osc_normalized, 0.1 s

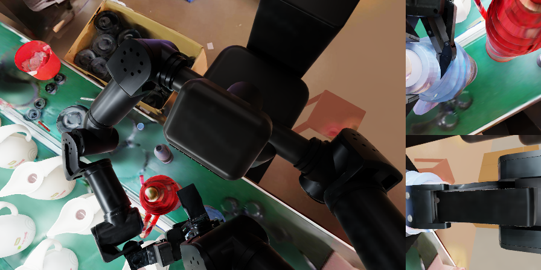R 259 96 327, -76 58 -29, 61 80 0, 59. L 259 94 367, 2 -1 -100, -86 51 -2, 64. Camera 192 37 1076, -22 -15 -96, -56 83 0

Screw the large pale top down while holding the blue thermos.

[0.000, 0.000, 0.000, 0.000, 0.000, 0.000, 0.66, 0.000, -0.006, 0.003, -0.006, 0.000, 0.094, 0.56]
